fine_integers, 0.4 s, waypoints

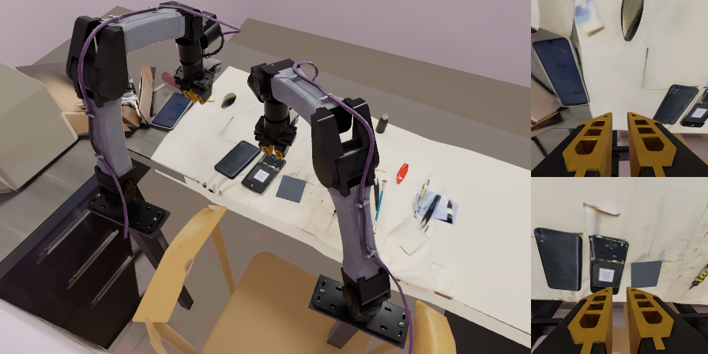R 268 7 86, -2 -1 -100, 2 -100 1, 13. L 337 270 117, 0 0 -100, -1 -100 0, 14. Camera -275 -204 798, 53 23 -82, 40 -92 0
26782,701,8641,31300,251,-343,1328,33702,26971,11748,-31375,93,17,1412

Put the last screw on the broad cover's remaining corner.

25779,475,10705,31434,216,-175,1328,33696,26973,11773,-31375,98,4,1335
